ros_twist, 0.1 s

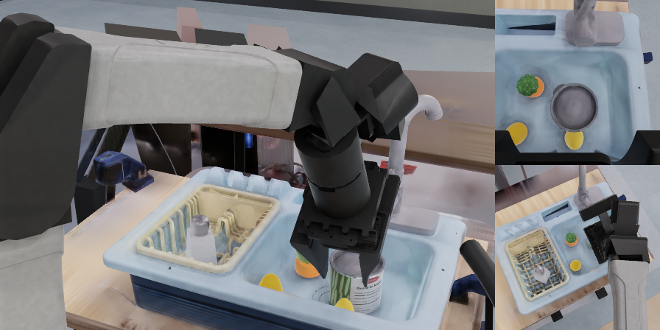R 324 -172 107, 50 -6 -86, -1 -100 7, 44. Camera -241 -310 520, 82 37 -44, 41 -91 0

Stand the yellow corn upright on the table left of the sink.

twist: {linear: {x: 0.000, y: -0.003, z: -0.098}, angular: {x: 0.17, y: 0.24, z: 0.00}}
gripper: {position: 0.045}
